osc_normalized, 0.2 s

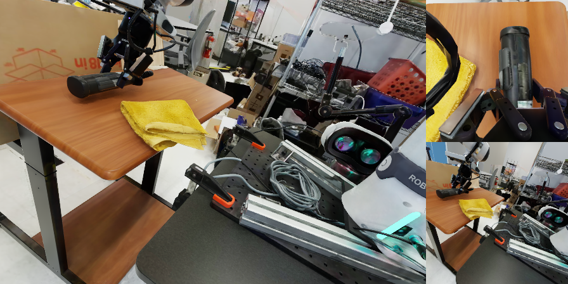R 658 76 37, -8 54 -84, 100 9 -4, 52. Camera 235 439 253, 27 -82 -51, -83 -46 30

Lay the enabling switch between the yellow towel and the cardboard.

[0.002, 0.008, 0.004, 0.000, 0.004, 0.000, 0.73]
